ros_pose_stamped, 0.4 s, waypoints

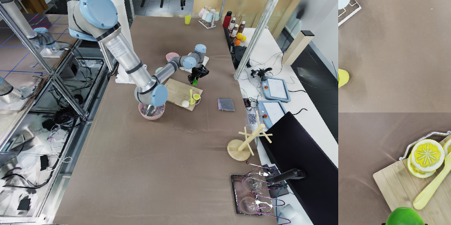R 573 -174 95, -1 -1 -100, -79 -61 1, 51. L 469 805 271, 11 4 -99, -20 -98 -6, 88. Camera 408 -1129 1009, -2 57 -82, 100 5 1
right_pose: {position: {x: 0.5726, y: -0.1738, z: 0.0950}, orientation: {x: 0.897, y: -0.443, z: -0.002, w: 0.004}}
right_gripper: {position: 0.0514}
left_pose: {position: {x: 0.4691, y: 0.8051, z: 0.2709}, orientation: {x: -0.993, y: 0.101, z: -0.052, w: 0.023}}
left_gripper: {position: 0.0876}

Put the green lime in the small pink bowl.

right_pose: {position: {x: 0.5302, y: -0.0860, z: 0.2130}, orientation: {x: 0.897, y: -0.443, z: -0.002, w: 0.003}}
right_gripper: {position: 0.0110}
